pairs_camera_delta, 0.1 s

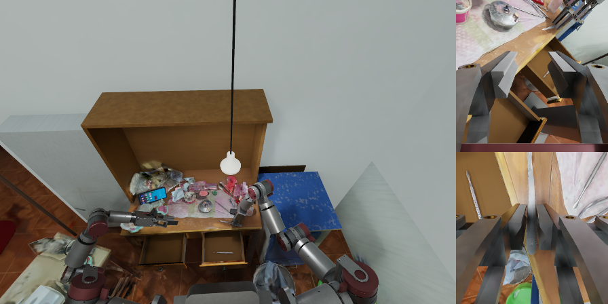R 32 405 1208, -24 63 74, 24 -70 67, 11. L -283 356 1088, 75 26 61, 59 17 -79, 35. Camera 1200, 1 -68 -73

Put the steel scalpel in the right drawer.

R: position x=-11 y=-2 z=-37 rotation rx=+1.6 ry=-3.5 rz=+5.3 grip=-4 | L: position x=+0 y=+0 z=+0 grip=+1
